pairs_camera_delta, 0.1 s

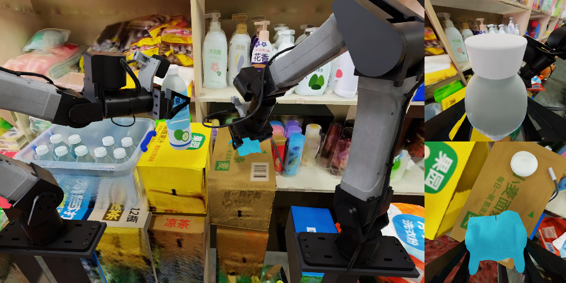R 99 5 761, -15 57 81, 93 -20 31, 66. L -87 -112 628, 70 -21 69, 70 37 -60, 61. Camera 683, 0 -84 -54

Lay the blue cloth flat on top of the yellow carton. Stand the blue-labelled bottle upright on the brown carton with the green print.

R: position x=-9 y=-3 z=+3 rotation rx=-0.3 ry=-0.3 rz=-0.4 grip=-6 | L: position x=-5 y=+16 z=-15 rotation rx=-0.1 ry=+1.9 rz=+1.8 grip=-40
